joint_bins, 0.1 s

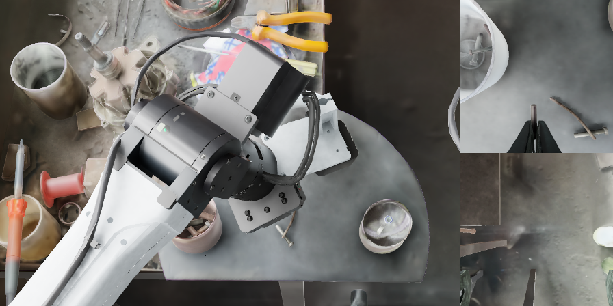R joints -13 77 97 -83 -6 -10, 277 -276 306, 47 0 -89, -2 -100 -1, 98. L joints -37 88 96 -77 4 30, 259 24 250, 24 -26 -94, -91 -40 -12, 5. Camera 3 -8 905, 41 12 -91, 3 -99 -11

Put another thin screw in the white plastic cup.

128 128 128 128 128 128 255 128 128 128 128 128 128 3
